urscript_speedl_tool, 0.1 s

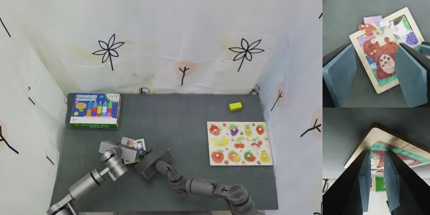R -107 1272 429, -50 70 52, -73 -1 -68, 13. L -179 1234 444, 10 91 41, 97 1 -26, 40. Camera 1295, -2 88 47, 100 2 0

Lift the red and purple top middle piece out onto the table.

speedl(in_tool([0.000, 0.000, 0.000, 0.00, 0.00, 0.00]), a=5) # right
rq_move(212) # right
speedl(in_tool([0.064, -0.016, 0.030, 0.09, 0.07, -0.09]), a=5) # left
rq_move(131) # left
